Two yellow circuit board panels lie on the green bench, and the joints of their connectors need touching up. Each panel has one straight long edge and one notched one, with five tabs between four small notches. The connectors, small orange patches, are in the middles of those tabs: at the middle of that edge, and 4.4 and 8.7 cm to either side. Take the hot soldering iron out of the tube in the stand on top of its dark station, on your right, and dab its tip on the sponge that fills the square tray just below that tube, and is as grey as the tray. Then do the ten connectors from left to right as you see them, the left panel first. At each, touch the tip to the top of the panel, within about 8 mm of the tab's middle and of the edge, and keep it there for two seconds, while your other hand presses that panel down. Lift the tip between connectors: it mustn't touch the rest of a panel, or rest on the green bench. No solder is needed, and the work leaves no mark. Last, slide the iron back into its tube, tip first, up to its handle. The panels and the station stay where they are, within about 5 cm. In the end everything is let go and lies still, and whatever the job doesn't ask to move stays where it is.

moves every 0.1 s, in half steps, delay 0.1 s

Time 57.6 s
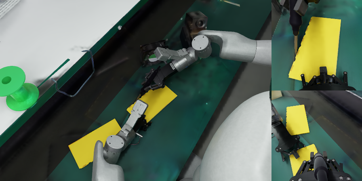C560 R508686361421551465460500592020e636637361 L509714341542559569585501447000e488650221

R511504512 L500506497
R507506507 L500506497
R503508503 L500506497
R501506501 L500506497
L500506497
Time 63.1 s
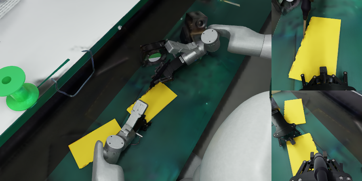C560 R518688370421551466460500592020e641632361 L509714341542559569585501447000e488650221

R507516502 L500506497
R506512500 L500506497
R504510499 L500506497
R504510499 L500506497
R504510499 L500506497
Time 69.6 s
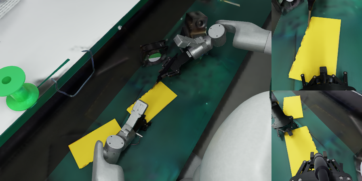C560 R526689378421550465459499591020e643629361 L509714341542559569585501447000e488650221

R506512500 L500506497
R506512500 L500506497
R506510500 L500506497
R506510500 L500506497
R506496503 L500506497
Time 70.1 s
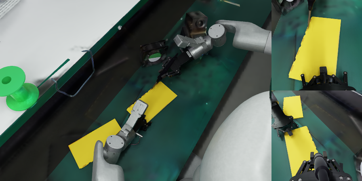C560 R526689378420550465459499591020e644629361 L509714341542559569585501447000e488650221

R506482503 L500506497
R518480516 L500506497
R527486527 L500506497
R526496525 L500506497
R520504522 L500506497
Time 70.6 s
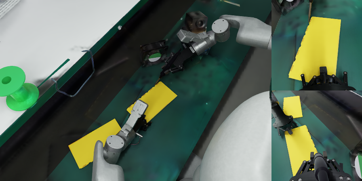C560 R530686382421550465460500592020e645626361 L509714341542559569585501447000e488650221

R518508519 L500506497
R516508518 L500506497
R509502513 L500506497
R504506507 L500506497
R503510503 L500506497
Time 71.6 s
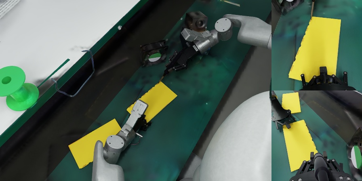C560 R534689386421550465459500591020e645627362 L509714341542558569585501447000e488650221

R504510502 L500506497
R504510502 L500506497
R504510502 L500506497
R504510502 L500506497
R504510502 L500506497
R504508502 L500506497
R504508502 L500506497
R504510502 L500506497
R504510502 L500506497
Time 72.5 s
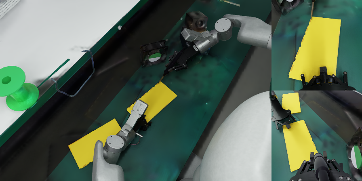C560 R534689386421550465459500591020e645627362 L509714341542558569585501447000e488650221

R504508502 L500506497
R504508502 L500506497
R504510502 L500506497
R504510502 L500506497
R504508502 L500506497
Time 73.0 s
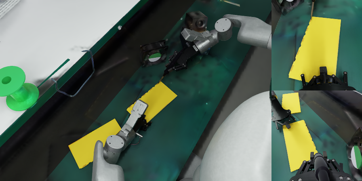C560 R534689386421550465459500591020e645627361 L509714341542558569585501447000e488650221

R504508502 L500506497
R504510502 L500506497
R504510502 L500506497
R504508502 L500506497
R504508502 L500506497
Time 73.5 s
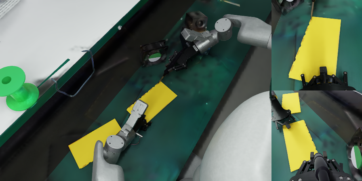C560 R534689386421550465459500591020e645627361 L509714341542558569585501447000e488650221

R504510502 L500506497
R504510502 L500506497
R504508502 L500506497
R504508502 L500506497
R504510502 L500506497
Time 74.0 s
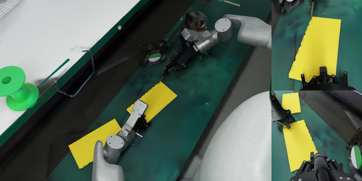C560 R534689386421550465459500591020e645627361 L509714341542558569585501447000e488650220

R504510502 L500506497
R504494502 L500492497
R504478502 L500480497
R513466502500510506490 L497456497
R520462501500518511490 L492440497
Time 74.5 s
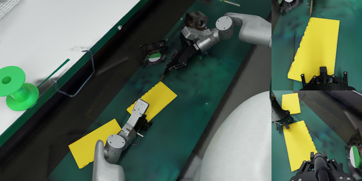C560 R534687386421550466460500592020e646626361 L509713341543559568585500447000e487650220

R531484496498524515490 L484438488501502501540
R537496496496528520490 L480442478501502501540
R538506495495530521490 L473446471501500501540
R537506496498530521490 L472450466501500501540
R534506496496530520490 L473460471501498501529
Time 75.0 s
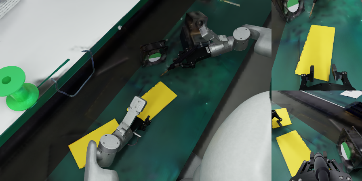C560 R541681387407534486483494598020e655629343 L506698336543559568584500446048e483645213

R531504496496530520490 L478466476500498500516
R530502497498530521490 L487476482
R530502497498530521490 L488482487
R530502497499530520490 L492488494
R530498497499532517490 L493494498
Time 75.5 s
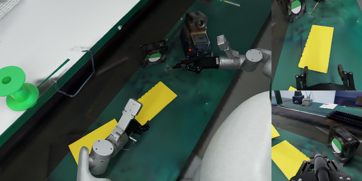C560 R548681387402517509508494600020e657634325 L503692331543559568585500447070e482641208

R532490503501532516490 L497496500
R534484504502532514490 L497496500
R539470516504534507490 L496496501
R544458525507534502490 L496496501
R544450530509532498490 L497498500
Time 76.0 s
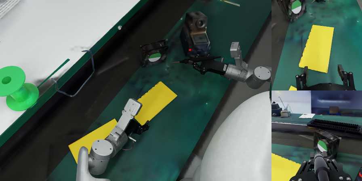C560 R557676390408503540540494592020e656635305 L503691331543559568585500447070e482641207

R543450532507528493490
R529464522505518493490
R529466522506518495490
R535456533509524492490
R527466524506520495490
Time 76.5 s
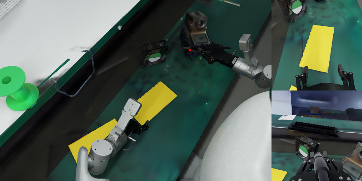C560 R564666396418504557556486582020e656630295 L502691331543559569585500447070e481641207

R532468523506520495490
R544464530509526492490e509474486
R532474520506518495490e516472499
R533484516505514493490
R553480525507522493490
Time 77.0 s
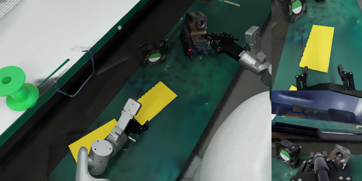C560 R573658403431504573570478568020e656626290 L502691331543559569585500447070e481641207

R540486517506516495490
R531498525504512496490e512490513
R532502538504514496490e516494529
R527506535502510496490
R511510530
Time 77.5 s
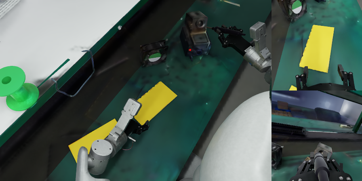C560 R584656411444503583579471555020e657624291 L502691331543559569585500447070e481641207

R499510528
R493510525
R495508521
R497506514
R495506510
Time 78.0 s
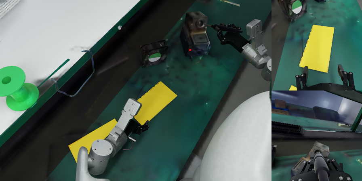C560 R584658417445503583579471554020e657628296 L502691331543559569585500447070e481641207

R495506510
R495506513
R494508514
R495506510
R497502506
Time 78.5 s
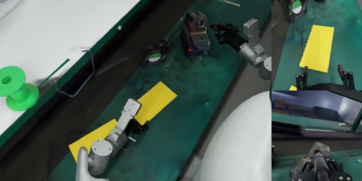C560 R583660419445503583579471554020e657630298 L502691331543559569585500447070e481641207

hold
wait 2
R497502506
R495506510
R495506510501498501490
R495506510
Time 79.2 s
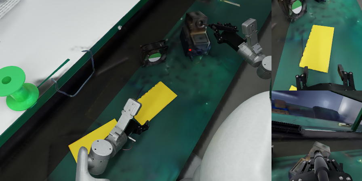C560 R583661421445503583579471554020e656632300 L502691331543559569585500447070e481641207

R495508510
R494506508
R494506508
R494506511
R495506510
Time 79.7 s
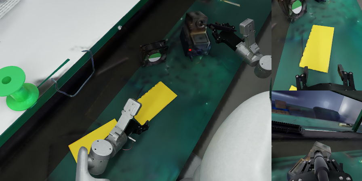C560 R582663423444502583579471554020e656634303 L502691331543559569585500447070e481641207

R495506510
R494508511
R494506511
R495504510
R495506510
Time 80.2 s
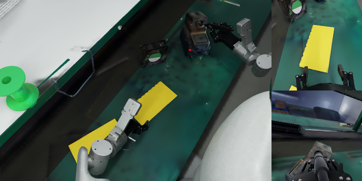C560 R581665425444502583579471554020e655636305 L502691331543559569585500447070e481641207

R495506510
R494506511
R495506513
R495506510
R495506510
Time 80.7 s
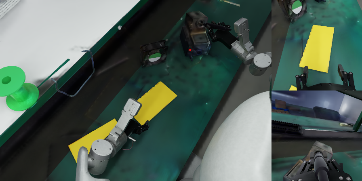C560 R580667428444502583579471554020e654638308 L502691331543559569585500447070e481641207

R494508511
R495506510
R495504510
R495506513
R494506511
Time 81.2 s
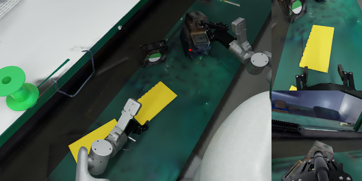C560 R579669431444502583579471554020e653640310 L502691331543559569585500447070e481641207

R494504511
R494506511
R495506510
R495504510
R494504511
